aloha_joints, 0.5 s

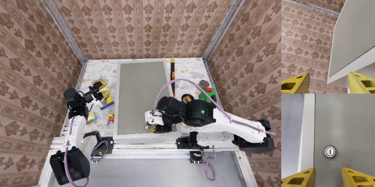R joints 71 64 76 -67 -12 -17, 48 -41 262, -3 59 -81, 100 5 0, 30. L joints 12 51 27 24 72 72, 265 212 270, 55 -83 -1, -27 -17 -95, 45. Camera -108 3 845, 50 3 -87, 0 -100 -3
[0.215, 0.888, 0.471, 0.415, 1.252, 1.259, 0.48, 1.244, 1.117, 1.319, -1.171, -0.206, -0.290, 0.33]

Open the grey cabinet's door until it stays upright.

[0.186, 0.875, 0.487, 0.412, 1.288, 1.286, 0.48, 1.244, 1.117, 1.319, -1.171, -0.207, -0.290, 0.32]
